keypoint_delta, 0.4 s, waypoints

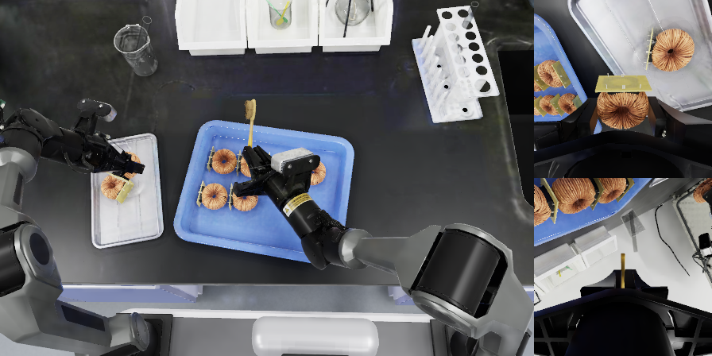R -72 714 328, -56 16 82, -76 -51 -42, 4. L -331 751 332, 33 93 16, -88 25 40, 53. Camera 856, -6 93 36, 100 7 0

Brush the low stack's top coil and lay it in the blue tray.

R500500500497498498504502502 L536475507571476492499482541
